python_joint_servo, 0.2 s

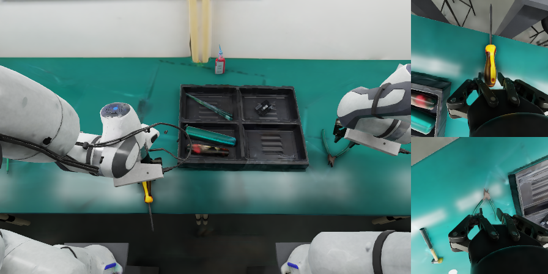R joints -11 -2 -11 -153 0 151 1, 387 -487 93, 0 0 -100, 41 91 0, 44. L joints -17 3 -7 -164 -14 158 -25, 282 193 18, -17 -4 -98, -21 98 0, 49. Camera 2 -6 847, 47 -1 -88, 0 -100 1
right.servo_j([-0.195, -0.038, -0.198, -2.673, -0.003, 2.637, 0.015])
right.gripper.move(0.044)
left.servo_j([-0.300, 0.048, -0.130, -2.860, -0.246, 2.754, -0.428])
left.gripper.move(0.049)

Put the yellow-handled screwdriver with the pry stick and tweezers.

right.gripper.move(0.045)
left.servo_j([-0.301, 0.036, -0.131, -2.867, -0.252, 2.754, -0.428])
left.gripper.move(0.050)
